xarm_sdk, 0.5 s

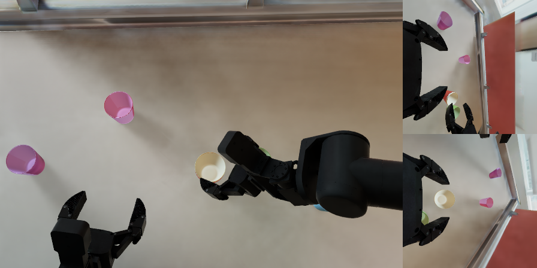R 347 5 142, 36 53 -77, 83 -55 0, 98. L 267 218 222, 81 -14 -57, -16 -99 1, 105. Camera 161 40 971, 29 -1 -96, -3 -100 0
right.set_servo_cartesian([346.9, 4.5, 141.6, 179.9, -40.0, 56.6])
right.set_gripper_position(792)
left.set_servo_cartesian([266.8, 217.6, 221.7, 178.7, -55.6, -7.9])
left.set_gripper_position(850)

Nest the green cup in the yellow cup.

right.set_servo_cartesian([361.2, -104.8, 114.1, 179.8, -40.0, 46.4])
right.set_gripper_position(791)
